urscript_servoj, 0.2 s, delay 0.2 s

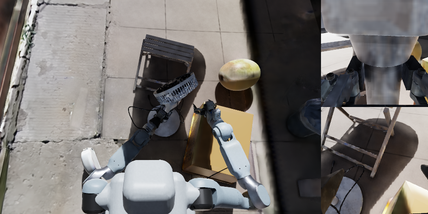R joints -70 30 27 111 59 -34 4, 547 -331 388, 79 22 -57, 27 -96 1, 101. L joints 53 -78 13 -90 -11 -4 -1, 539 -154 393, 76 -65 3, -65 -76 -6, 37. Camera 11 5 1749, 34 -6 -94, -2 -100 5
servoj([-1.2210, 0.5258, 0.4721, 1.9332, 1.0294, -0.5930, 0.0614]) # right
rq_move(0) # right
servoj([0.9290, -1.3606, 0.2215, -1.5698, -0.1839, -0.0614, -0.0231]) # left
rq_move(161) # left

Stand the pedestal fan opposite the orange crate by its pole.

servoj([0.8866, -1.3174, 0.2613, -1.6683, -0.2409, 0.0421, -0.0763]) # left
rq_move(255) # left
